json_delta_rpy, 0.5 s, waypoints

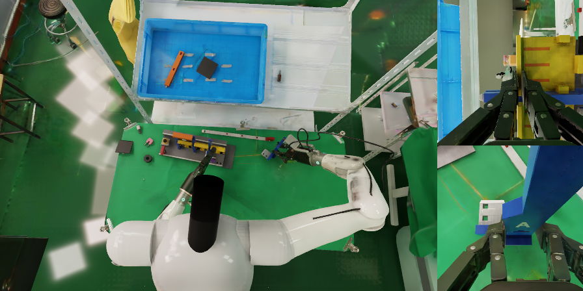R 414 -343 101, 41 50 -76, 77 -64 0, 34. L 396 -28 144, 85 -53 0, -1 -1 -100, 5. Camera 40 -42 1347, 30 -1 -95, -1 -100 1

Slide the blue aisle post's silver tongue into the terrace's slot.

{"right": {"position": {"x": -18.4, "y": 191.5, "z": -35.1}, "rotation": {"roll": -0.7, "pitch": -0.1, "yaw": 27.8}, "grip": 0.00}, "left": {"position": {"x": 0.1, "y": -0.1, "z": 0.0}, "grip": 0.00}}
